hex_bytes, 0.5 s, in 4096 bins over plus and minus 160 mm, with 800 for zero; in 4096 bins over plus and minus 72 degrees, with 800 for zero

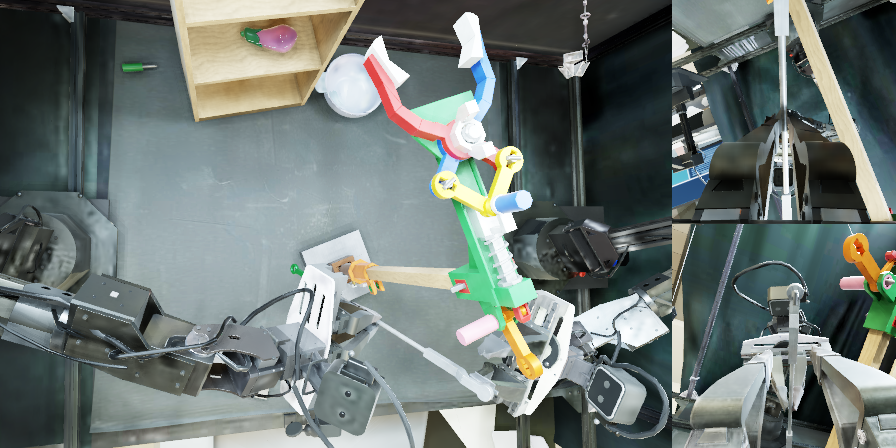R 273 430 -119, -91 -42 -3, 14 -36 92, 28. L 175 502 -78, 90 44 3, 13 -34 93, 4. Camera 850, 25 96 7, 97 -26 0

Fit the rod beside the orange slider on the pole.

7B98069067A580D8298858017FA7F9800800800FFF
